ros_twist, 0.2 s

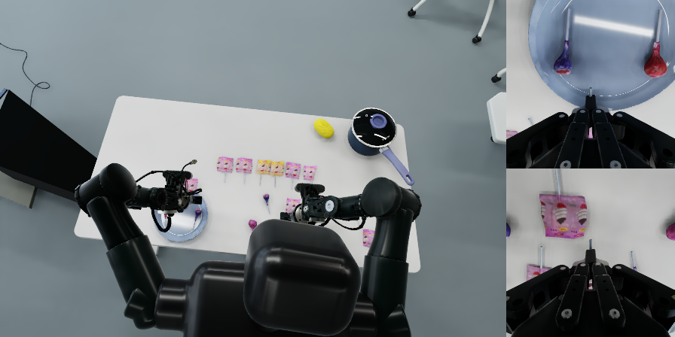R 308 -96 60, 14 11 -98, -4 99 11, 2. L 347 285 60, 29 1 -96, -3 100 0, 2. Camera -9 32 1268, 38 2 -92, 9 -100 1

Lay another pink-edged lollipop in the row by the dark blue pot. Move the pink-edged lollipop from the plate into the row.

right_twist: {linear: {x: 0.208, y: -0.182, z: 0.002}, angular: {x: -0.01, y: 0.00, z: 0.14}}
right_gripper: {position: 0.000}
left_twist: {linear: {x: 0.202, y: -0.065, z: 0.002}, angular: {x: 0.02, y: -0.02, z: -0.09}}
left_gripper: {position: 0.000}
